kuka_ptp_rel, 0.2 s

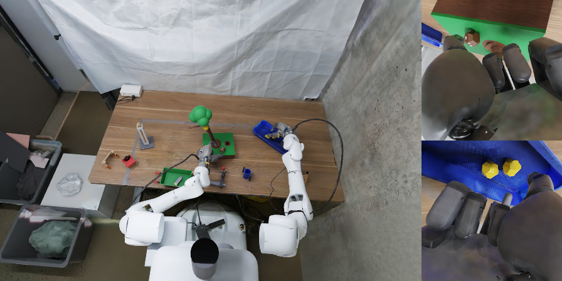R joints -33 -33 -13 -74 -34 -13 28, 700 -327 69, 16 41 -90, -86 51 8, 38, tips -32 -143 236, -29 -189 237, -7 -141 131, 15 -145 126, 32 -145 125. L joints 42 27 57 -119 5 62 32, 532 -6 94, 41 -53 -75, 79 61 0, 52, tips -52 131 239, -52 193 240, -17 134 146, 1 139 144, 16 149 121. Camera -128 5 1299, 51 3 -86, 8 -100 2

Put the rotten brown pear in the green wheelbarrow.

R: GRIP(41.0)
L: PTP_REL {A1 -0.37, A2 -0.24, A3 0.10, A4 0.36, A5 -0.01, A6 0.10, A7 -0.08}
L: GRIP(51.2)
